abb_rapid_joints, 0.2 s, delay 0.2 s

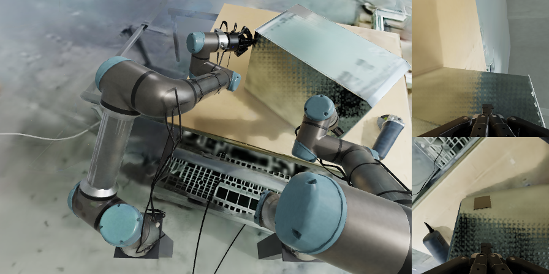R joints 68 -105 145 -163 -113 31, 390 -431 173, 32 -55 -77, 86 50 0, 0. L joints 59 -45 77 -190 -119 96, 766 -145 270, 45 -83 -32, 23 -23 94, 0. Camera -119 48 933, 51 1 -86, 2 -100 0
T_ROB_R: MoveAbsJ [68.4,-105.0,144.6,-162.7,-113.3,31.0], vmax, fine, tool0;
T_ROB_R: g_MoveTo 0.0;
T_ROB_L: MoveAbsJ [59.3,-45.4,76.5,-189.6,-118.9,95.8], vmax, fine, tool0;
T_ROB_L: g_MoveTo 0.0;

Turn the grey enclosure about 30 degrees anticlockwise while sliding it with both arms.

T_ROB_R: MoveAbsJ [69.9,-105.1,144.4,-161.8,-114.3,32.6], vmax, fine, tool0;
T_ROB_L: MoveAbsJ [59.4,-45.3,76.2,-189.4,-119.2,96.0], vmax, fine, tool0;
